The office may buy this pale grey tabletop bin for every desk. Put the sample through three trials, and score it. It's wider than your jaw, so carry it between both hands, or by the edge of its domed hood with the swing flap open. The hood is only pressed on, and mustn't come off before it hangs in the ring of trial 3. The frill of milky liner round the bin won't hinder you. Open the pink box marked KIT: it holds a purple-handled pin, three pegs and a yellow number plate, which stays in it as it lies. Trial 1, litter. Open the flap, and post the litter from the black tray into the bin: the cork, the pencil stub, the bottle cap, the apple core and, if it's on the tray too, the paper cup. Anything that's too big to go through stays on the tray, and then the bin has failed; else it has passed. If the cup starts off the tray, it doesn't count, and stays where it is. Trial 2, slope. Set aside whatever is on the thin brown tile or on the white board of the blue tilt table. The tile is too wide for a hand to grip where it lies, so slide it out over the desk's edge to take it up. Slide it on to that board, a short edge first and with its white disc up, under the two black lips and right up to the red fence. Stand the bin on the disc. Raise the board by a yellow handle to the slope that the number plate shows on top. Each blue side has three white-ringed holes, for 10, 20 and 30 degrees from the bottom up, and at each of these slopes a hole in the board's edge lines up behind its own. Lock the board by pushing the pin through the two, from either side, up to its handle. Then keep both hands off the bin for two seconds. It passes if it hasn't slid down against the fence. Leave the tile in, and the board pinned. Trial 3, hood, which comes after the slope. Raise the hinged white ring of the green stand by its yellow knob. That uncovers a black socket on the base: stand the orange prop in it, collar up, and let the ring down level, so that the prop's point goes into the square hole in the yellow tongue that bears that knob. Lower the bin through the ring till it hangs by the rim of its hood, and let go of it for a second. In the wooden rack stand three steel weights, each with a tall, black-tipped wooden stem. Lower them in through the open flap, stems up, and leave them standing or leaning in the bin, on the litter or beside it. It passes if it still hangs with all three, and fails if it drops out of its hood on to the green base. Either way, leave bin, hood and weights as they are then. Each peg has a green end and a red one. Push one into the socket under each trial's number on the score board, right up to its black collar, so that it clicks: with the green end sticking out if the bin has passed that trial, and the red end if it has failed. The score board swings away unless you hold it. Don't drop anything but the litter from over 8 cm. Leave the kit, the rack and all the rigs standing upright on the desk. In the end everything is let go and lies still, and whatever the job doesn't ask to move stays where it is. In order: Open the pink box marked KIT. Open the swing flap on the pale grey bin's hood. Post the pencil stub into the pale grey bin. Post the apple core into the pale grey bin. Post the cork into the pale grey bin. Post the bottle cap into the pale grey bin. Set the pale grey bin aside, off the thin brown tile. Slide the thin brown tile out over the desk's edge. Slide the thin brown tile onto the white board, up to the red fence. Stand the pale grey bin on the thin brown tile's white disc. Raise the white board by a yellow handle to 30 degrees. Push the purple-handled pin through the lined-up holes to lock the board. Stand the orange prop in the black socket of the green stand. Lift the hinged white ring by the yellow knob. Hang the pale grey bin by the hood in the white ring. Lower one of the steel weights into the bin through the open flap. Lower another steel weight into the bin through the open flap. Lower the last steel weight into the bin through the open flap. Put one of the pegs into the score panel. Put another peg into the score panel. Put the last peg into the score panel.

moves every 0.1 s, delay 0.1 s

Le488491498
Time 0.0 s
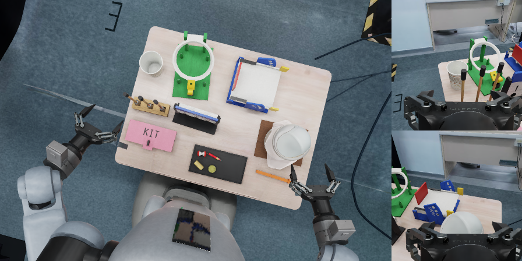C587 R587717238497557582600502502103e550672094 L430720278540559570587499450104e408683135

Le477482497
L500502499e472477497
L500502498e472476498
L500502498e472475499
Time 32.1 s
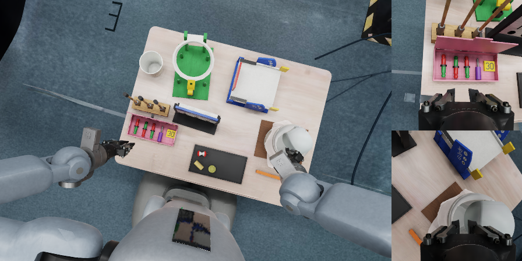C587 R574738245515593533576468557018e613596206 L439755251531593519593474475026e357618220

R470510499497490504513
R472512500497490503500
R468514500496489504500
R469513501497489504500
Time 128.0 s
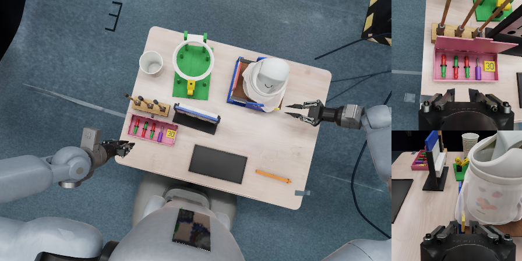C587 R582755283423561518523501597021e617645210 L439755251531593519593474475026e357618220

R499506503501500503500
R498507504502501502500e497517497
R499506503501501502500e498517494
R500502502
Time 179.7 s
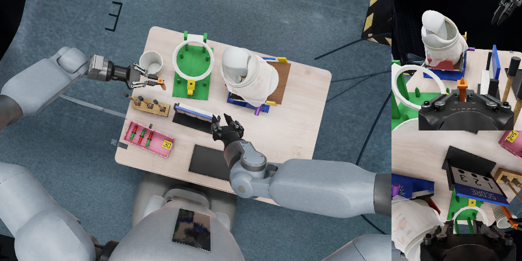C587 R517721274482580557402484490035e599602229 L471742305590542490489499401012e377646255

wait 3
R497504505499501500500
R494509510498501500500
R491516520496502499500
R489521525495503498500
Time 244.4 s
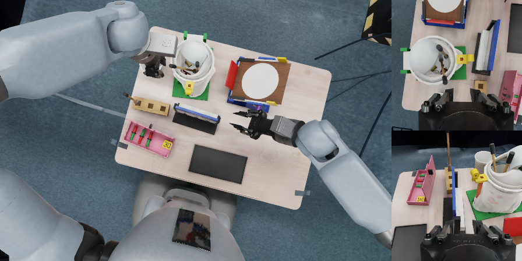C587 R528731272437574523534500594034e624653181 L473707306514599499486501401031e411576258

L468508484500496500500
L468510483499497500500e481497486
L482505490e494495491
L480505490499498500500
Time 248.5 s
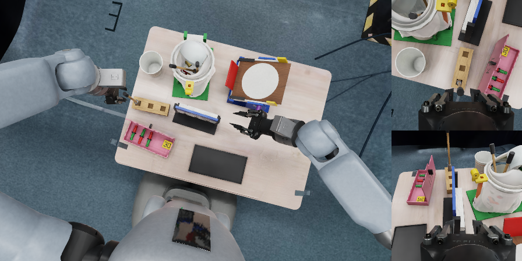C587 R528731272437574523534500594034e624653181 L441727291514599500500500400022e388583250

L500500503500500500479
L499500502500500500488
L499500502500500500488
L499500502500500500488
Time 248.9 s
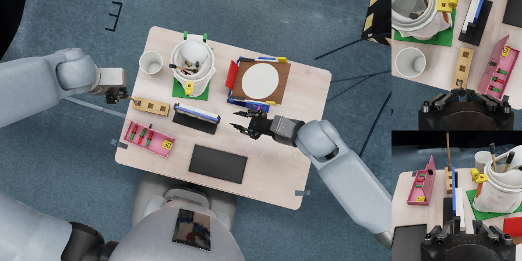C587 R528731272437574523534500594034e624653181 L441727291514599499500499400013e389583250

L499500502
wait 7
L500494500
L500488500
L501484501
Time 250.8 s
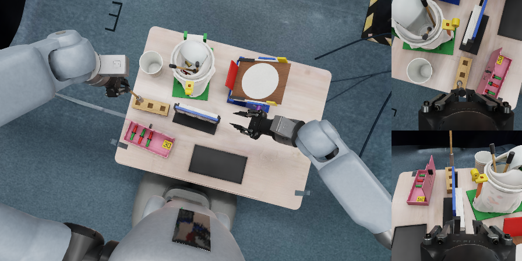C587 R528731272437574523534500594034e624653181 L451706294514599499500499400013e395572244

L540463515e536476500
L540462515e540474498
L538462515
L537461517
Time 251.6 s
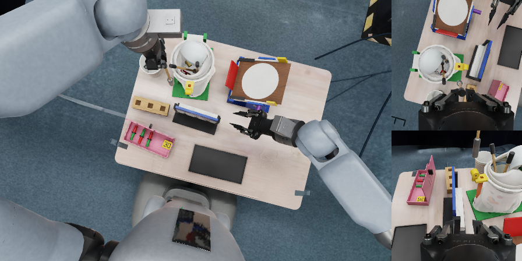C587 R528731272437574523534500594034e624653181 L483677306514599499499499400013e421560245

L520490520
L514496513
L513496509e516499502
L510496507e514498500
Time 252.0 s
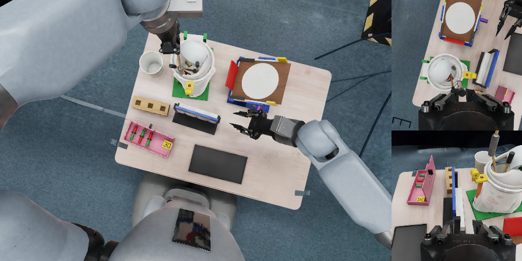C587 R528731272437574523534500594034e624653181 L489675311514599499500499400013e430559247

L506498507
L504500507
L505501505
L505500504
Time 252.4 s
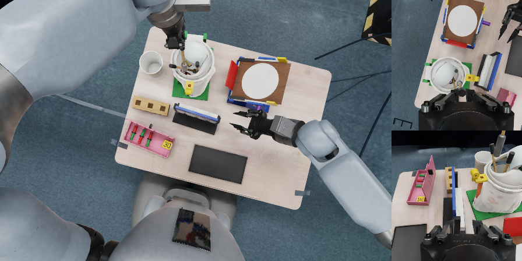C587 R528731272437574523534500594034e624653181 L491674314514599500500500400013e434560248

L506500504
L506500505
L504500503
L502499501
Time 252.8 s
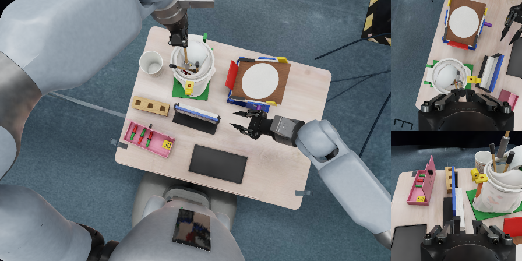C587 R528731272437574523534500594034e624653181 L493675316514599500500500400013e435561249

hold
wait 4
L501505500
L501510500
L501515500501500500490
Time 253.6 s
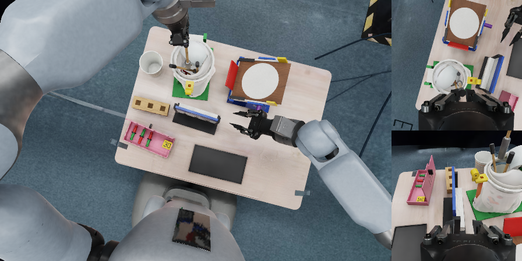C587 R528731272437574523534500594034e624653181 L494675316514599500500500400013e436561250

L501516499
L501518498
L500520499
L499525498
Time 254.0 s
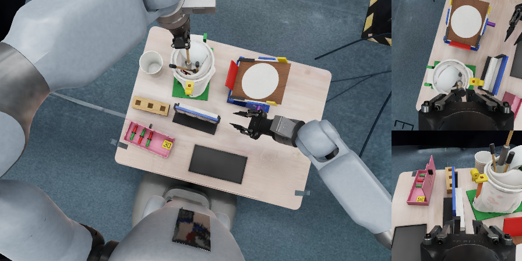C587 R528731272437574523534500594034e624653181 L494682317514599501500501400013e436563253

L499529498
L499530497
L499530497
L499529498
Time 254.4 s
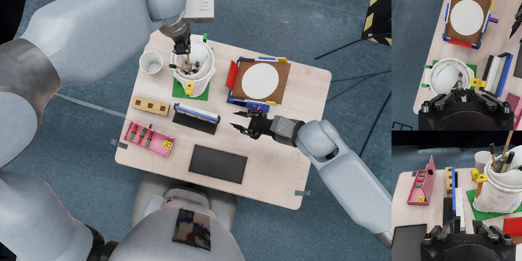C587 R528731272437574523534500594034e624653181 L494693317514599501500501400013e437567257

L499530498
L499529498e496516515
L499530498e495517515
L499530498
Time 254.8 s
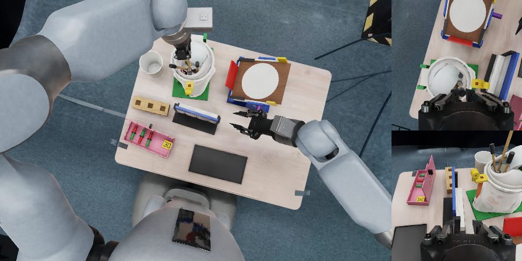C587 R528731272437574523534500594034e624653181 L494704317514599501500501400013e437573263

L499529498
L499527498
L499524498
L499517499
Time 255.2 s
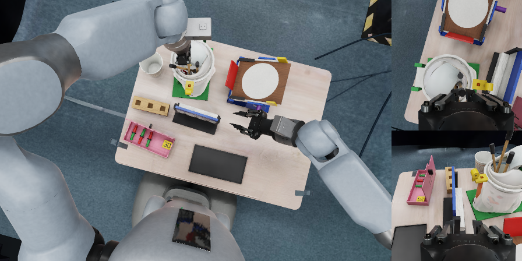C587 R528731272437574523534500594034e624653181 L494715316514599500500500400013e437578267

L500513500
L500512501
L499509500e497507505
L499507500e496507504
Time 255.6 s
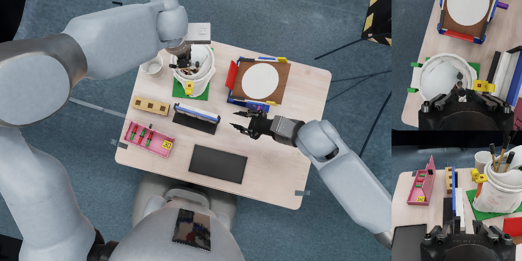C587 R528731272437574523534500594034e624653181 L494719316514599500500500400013e438581269

L500507501
L500508501
L499505501
L499504501
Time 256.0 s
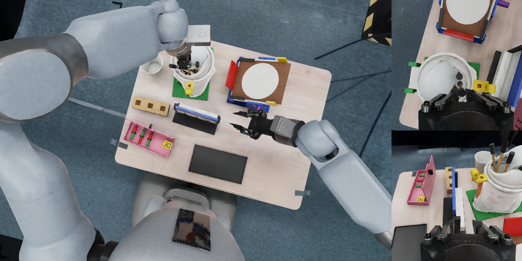C587 R528731272437574523534500594034e624653181 L494722315514599500500500400013e437583270

L499506501
L499508501
L499507501
L499503501
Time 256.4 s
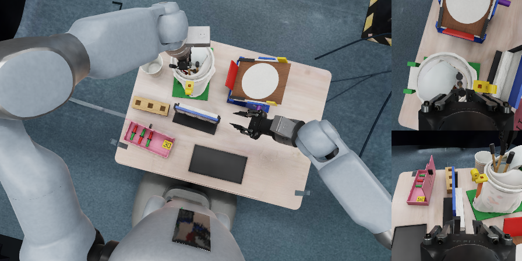C587 R528731272437574523534500594034e624653181 L494724316514599500500500400013e437584271

L499501501
L499501501501500500514
L499501501501500500512
L499501500500500500510
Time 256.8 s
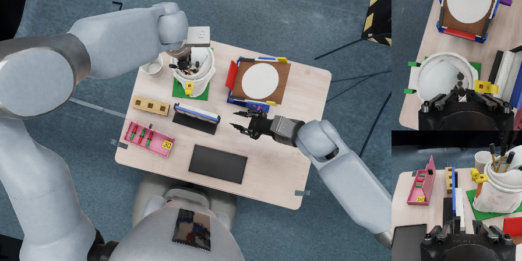C587 R528731272437574523534500594034e624653181 L494724316514599501500501400022e437585271

hold
hold
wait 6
R493499501498499496500 L500492499
R487498501497499493500 L500483500
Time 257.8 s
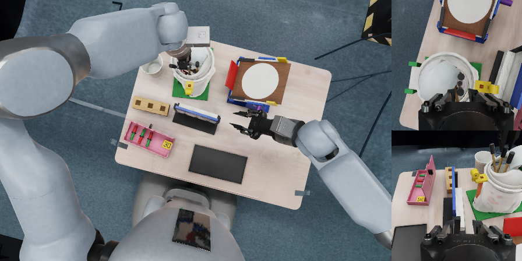C587 R528731272438575523534500594034e624653183 L494724316514599500500500400024e437584271

R475494502496498490500 L499473500
R472496501495498487500 L498468498500499500500
R470498502497497488500 L489477486500494499500
R479504501497497488500 L482487476500490498500
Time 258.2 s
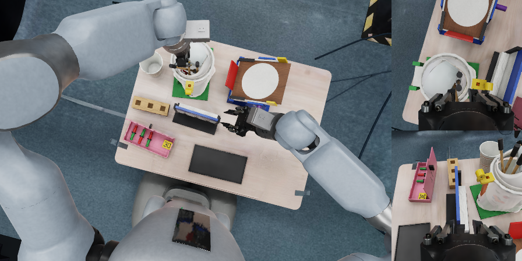C587 R517730272450585516533502594034e620648200 L493712315515599502504501400024e433578266

R489506501498497489500 L480495471498491498500
R494507503499498491500e481459539 L480497471498491498500
R497509502499500493500e482470530 L478498471499489498500e484482481
R497509502499499494500 L476499467499489498500e486480478
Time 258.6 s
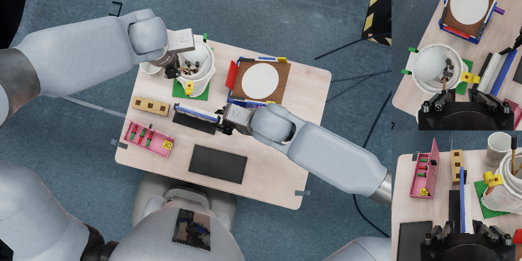C587 R513733272460591512531501595034e614631217 L485711305518598502517499402024e423573261

R499506502499499496500 L485499479499494499500
R501503502e491482511 L484502479499494499500
R502501502e492478508 L480503477500491498500e487490485
R502500503 L475505468499489498500e485489482
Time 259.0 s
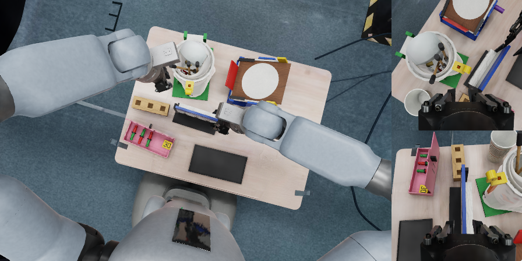C587 R511734272464593511530501595034e609624224 L477711295521598504531497405024e417568254

R502500502 L484503479499494499500
Re493482506 L486509481499493499500
Re490477508 L483515481500490498500
R503500502 L478519472499489498500
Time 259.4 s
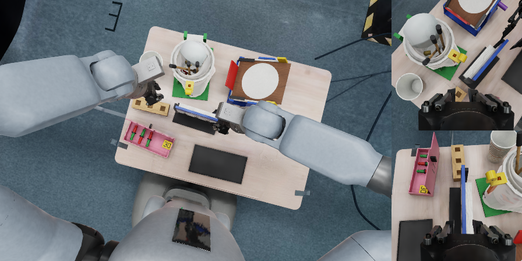C587 R511734272464593511530501596034e607619226 L470715287523597507543496410024e412568251

R502501501 L480522474500489499500e483509500
Re491483506 L483525476500489499500
Re487477508 L483527474500489498500
R503499502 L489517482500493499500
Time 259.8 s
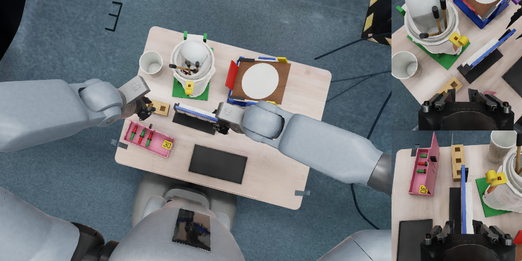C587 R511734272464593511530501596034e604613228 L463724279524596513557497418024e404572252

R503500501 L490518482499493500500
Re490485505 L488523485502491499500e477525508
Re487481506 L484529476501489499500e471534510
R502500502 L491518482499493499500
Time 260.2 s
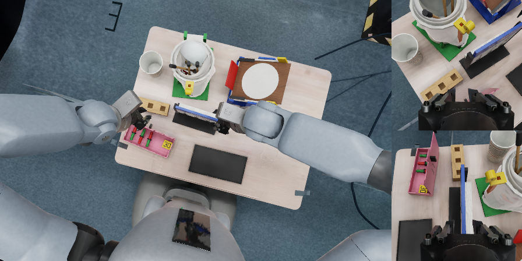C587 R512734272464593511530500595034e601608230 L458733273524596518567497426024e398580255

L492518484500493499500
L489523485503490499500
Re490487504 L485530475502489499500e477542509
Re488485505 L491518482501494499500e479530502
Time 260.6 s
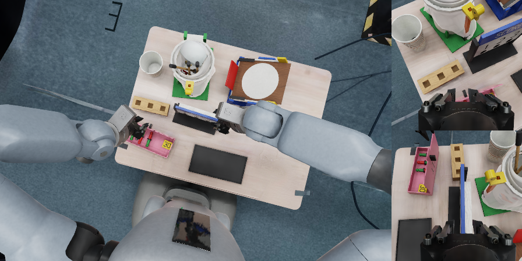C587 R511735272464593511530501595034e599605231 L454742268523594524575499434024e392592258

R502500502 L492518483501493499500
R502500501 L490523486504491499500
L486531476502489499500
Re493492502 L492519484501493499500e485533499
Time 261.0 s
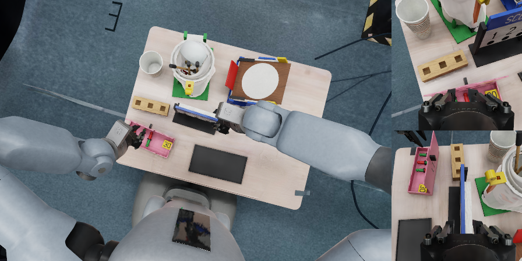C587 R512735272464593511530500595034e596602232 L450749262522593530582499442024e386605260

Re492490503 L491519486502494499500e484535496
L489524489505491498500
L484531481504490499500
L490520487502494500500
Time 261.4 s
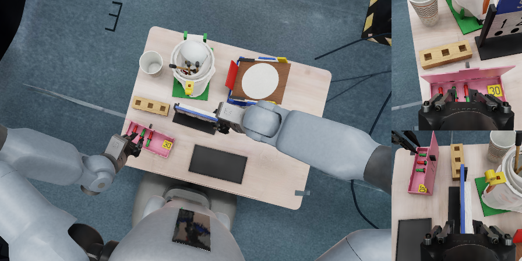C587 R512734272464593511530500595034e594600233 L447758257521591537588500452024e381621260

L492517489501495500500
L494516494503494499500e492530492
Re495494502 L491518491503495499500e489531488
Re494494502 L492514494503495499500
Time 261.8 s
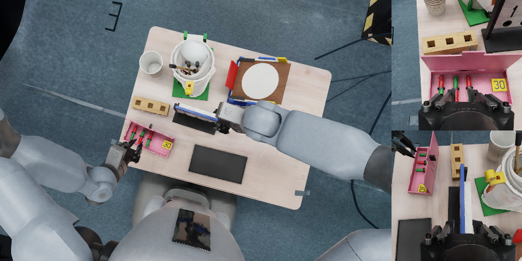C587 R512734272464593511530500595034e594600233 L444765252519589542591500459024e380633260

L494511495502496500500
L496509497e491515488
L497508498501498500500e487512484
L496507499501497500500
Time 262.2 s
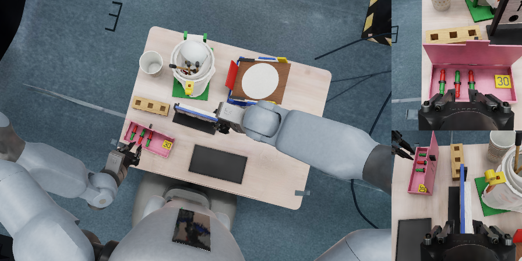C587 R512734272464593511530500595034e593599233 L443769250518588545593500463024e377641256

L498506499501498500500
L497506500502498500500e493510490
L497507500e491511487
L495506499
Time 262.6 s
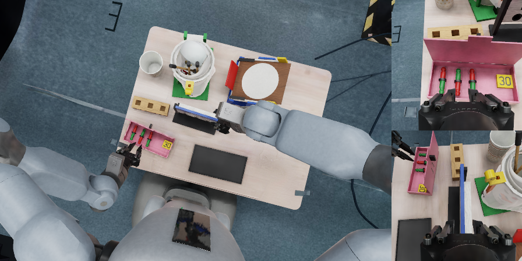C587 R512734273464593511530500595034e593599233 L442772249517587547594500467024e375645253

L499502501
hold
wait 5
R496508501
R491515503
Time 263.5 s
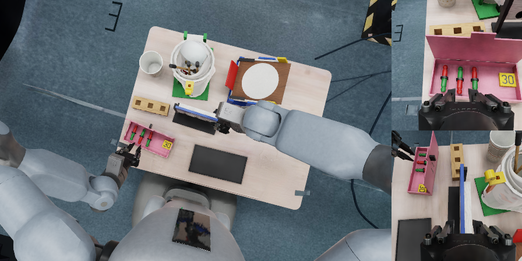C587 R512735273464593511530500595034e592600234 L441772249517587547594500467024e374646252

R487522502
R485523504
R487522503
R490518503e498522508
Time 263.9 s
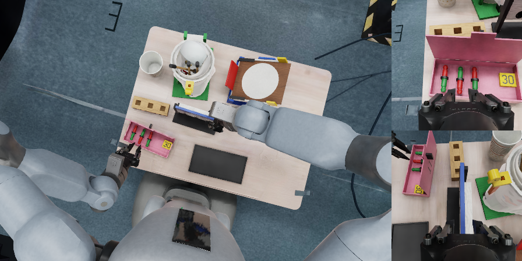C587 R507744274465593511530500595034e589607239 L441772249517587547594500467024e374646252

R492516503e500521505
R493516502
R494515502
R494513501
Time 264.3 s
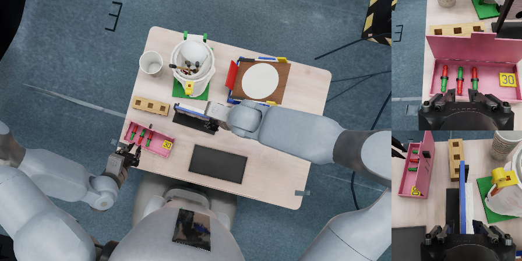C587 R505750275464593511530500595034e587613242 L441772249516587547594500467024e374646252

R495510502
R495508501e503513501
R496506501e504513500
R497506500
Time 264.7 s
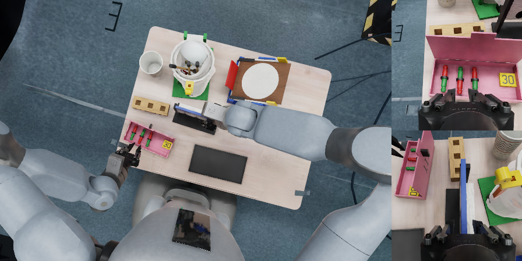C587 R503754275464593511530500595034e586617243 L441772250516587547594500467024e374646252

R497506501
R497506501
R497503500
hold
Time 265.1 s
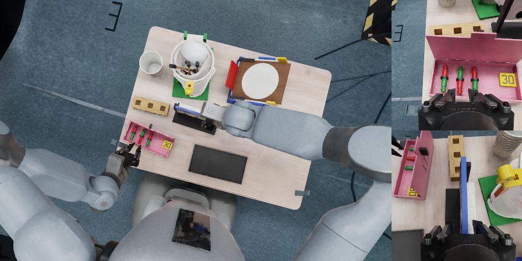C587 R502756276464593511530500595034e586620244 L441772250516587547594500467024e374646252

R499500500501500500466
R499500500501500500466
R499500498500499500477
R499499499500499500493
